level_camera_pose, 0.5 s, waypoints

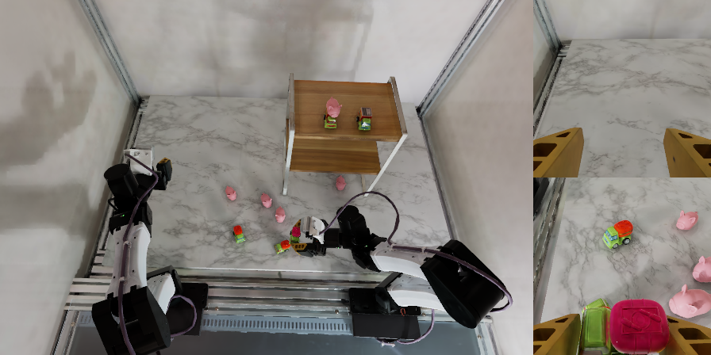R 102 896 290, -89 42 17, 16 -5 99, 47. L -308 766 472, 5 36 93, 100 0 -5, 49. Camera 978, 2 88 48, 100 -2 0
R526724323411542517516495599047 L423691368505536593600500495049

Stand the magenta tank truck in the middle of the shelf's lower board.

R532715334438559551564502577036 L423691368505536593600500495050
